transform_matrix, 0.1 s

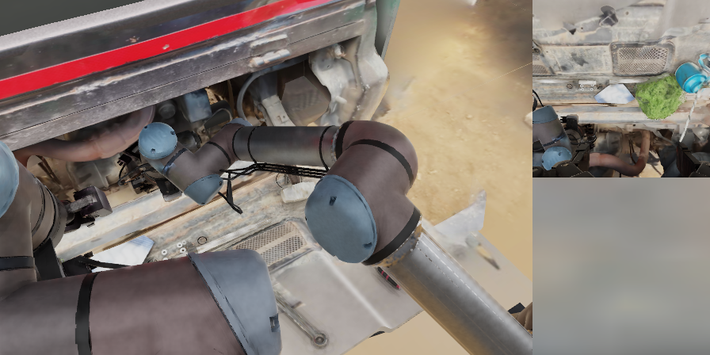R 777 176 -6, 42 1 -91, 1 100 1, 68. L 374 375 442, 52 1 -85, -2 100 0, 88. Camera -5 284 880, 57 -32 -76, -48 -88 0
right matrix: -0.906 0.011 0.423 0.777 0.016 1.000 0.008 0.176 -0.423 0.014 -0.906 -0.006; gripper: 0.068
left matrix: -0.852 -0.020 0.523 0.374 -0.015 1.000 0.014 0.375 -0.523 0.004 -0.852 0.442; gripper: 0.088

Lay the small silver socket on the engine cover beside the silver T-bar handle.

right matrix: -0.911 0.011 0.411 0.777 0.015 1.000 0.005 0.177 -0.411 0.011 -0.911 -0.013
